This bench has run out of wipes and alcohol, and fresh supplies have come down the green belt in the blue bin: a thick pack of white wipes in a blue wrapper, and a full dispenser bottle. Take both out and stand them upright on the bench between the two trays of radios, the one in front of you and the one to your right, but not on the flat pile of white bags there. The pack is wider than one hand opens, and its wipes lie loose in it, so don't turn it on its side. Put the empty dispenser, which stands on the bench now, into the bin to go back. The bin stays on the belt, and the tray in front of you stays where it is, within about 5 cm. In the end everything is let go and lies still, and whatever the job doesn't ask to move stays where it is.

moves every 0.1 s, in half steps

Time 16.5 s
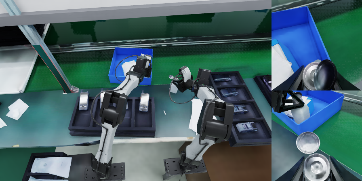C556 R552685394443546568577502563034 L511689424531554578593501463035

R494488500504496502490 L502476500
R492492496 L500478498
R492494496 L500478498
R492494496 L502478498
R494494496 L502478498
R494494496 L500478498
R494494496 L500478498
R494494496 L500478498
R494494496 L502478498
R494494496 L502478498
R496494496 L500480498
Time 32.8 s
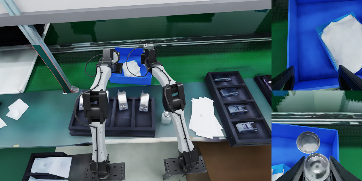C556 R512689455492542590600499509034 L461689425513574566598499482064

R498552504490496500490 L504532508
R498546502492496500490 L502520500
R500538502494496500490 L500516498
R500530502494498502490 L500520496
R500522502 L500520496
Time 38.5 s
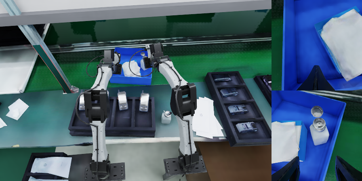C556 R513682430479569570596500529053 L461693425513575565598500481000

R497540478478470497500
R489556478482474497500
R481556483488478499500
R477552485492484500500
R481558483490486500500
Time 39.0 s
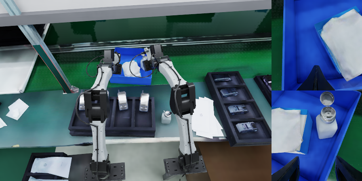C556 R512688428474573563592501538053 L461693425513575565598500481000

R481560479488488499500
R479554479490488498500
R481544481492488500500
R487536483492490500500
R491524488494492500500
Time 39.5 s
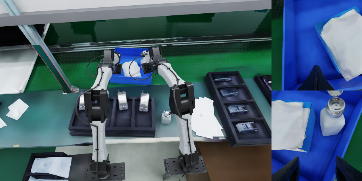C556 R510692427472574561592501540053 L461693425513575565598500481000

R494514492496494498500
R496508496498494498500
R496504500
R496498502500496498500
R496496502
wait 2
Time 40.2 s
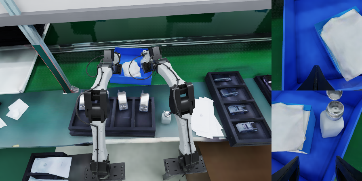C556 R510691428472574562591501540053 L461693425513575565598500481000

R498506498
R498506498
R498506498
R498504498
R498504498
R498504498
R498504498
R498504498
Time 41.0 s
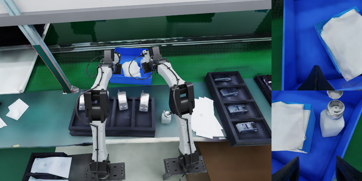C556 R510692428472574561591500541053 L461693425513575565598500481000

R498504500
hold
hold
hold
R498504498
R498502498500498500460
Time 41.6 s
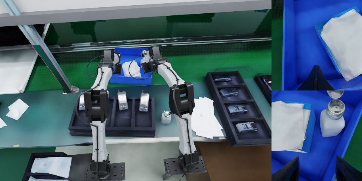C556 R510692428472574561591500541042 L461693425513575565598500481000

R498502498500498500460
R498502498500498500469
R498502498500498500487
hold
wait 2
R482518511500492504500 L505512512
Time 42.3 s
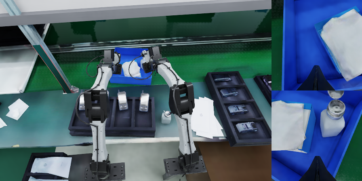C556 R509692428472574561591500542000 L461693425513575565598500481000

R467532522500484506500 L509524526
R459548530500480506500 L512538533498500500500
R459552528498478504500 L514536535
R469528517500484504500 L511512525502502500500
R475518515502488504500 L509500530
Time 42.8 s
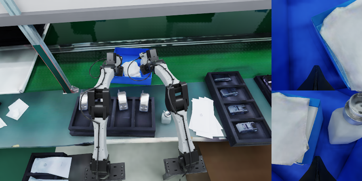C556 R504702433466575557587501550000 L463703429513577562598499480000

R479512517502490504500 L506494534508500500500
R483514517502492504500 L506498532508500500500
R486524511 L507506524
R488524509 L507504524
R488516511 L507498522506500500500
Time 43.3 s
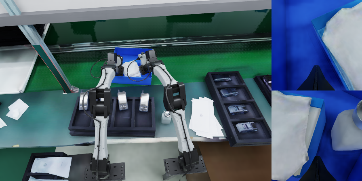C556 R502707436464574556585501552000 L463707433513577562598499480000

R490510508 L507494522508500500500
R490508508 L505494522506500500500
R490504506 L505494518
R492502504 L505492514
R492500500 L504488508
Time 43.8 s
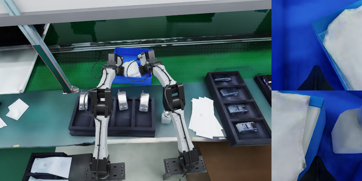C556 R502709437464574557585501552000 L463709435514576563598500480000

R496496504502500500500 L504484508
R498494508504502500500 L504482508
R500494508 L504482508
R502496508 L504482508
R502498506 L504482508
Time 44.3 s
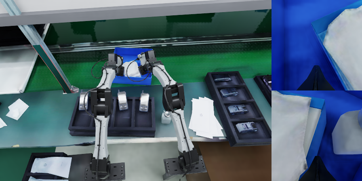C556 R501708437464574557585501553000 L464709435514576563598500480000

R502496508 L504482508
R502498506 L504486506
R502498506 L502490506
R502498506 L502490506
R502498506 L502490506
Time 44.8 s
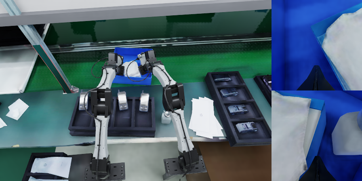C556 R501708438464574557585501553000 L464708435514576564598500479000

R502498506 L502492504
R502500504 L502494504
R502500504 L502494504
R504500504 L502494504
R502500504 L502494504
R502500504 L502494504
R502500504 L502494504
R502500504 L500494502
